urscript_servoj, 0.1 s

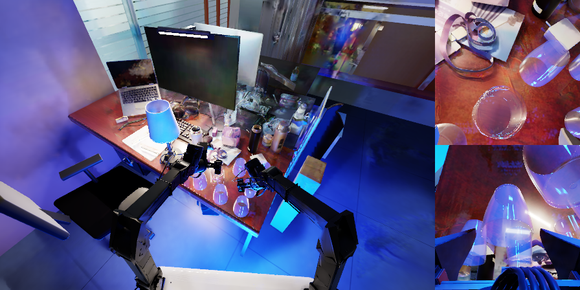R joints 33 108 91 -49 12 22, 396 -84 100, 42 5 -91, -14 99 -2, 87. L joints -18 98 83 -28 9 -10, 452 119 178, 62 -39 -68, -30 -92 25, 87. Camera -52 56 846, 69 4 -73, 6 -100 0
servoj([0.5711, 1.8842, 1.5866, -0.8581, 0.2079, 0.3861]) # right
rq_move(2) # right
servoj([-0.3213, 1.7093, 1.4542, -0.4854, 0.1587, -0.1785]) # left
rq_move(1) # left

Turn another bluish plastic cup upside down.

servoj([0.5679, 1.9031, 1.5723, -0.8198, 0.1995, 0.3864]) # right
rq_move(0) # right
servoj([-0.2999, 1.6549, 1.4114, -0.4720, 0.1468, -0.2743]) # left
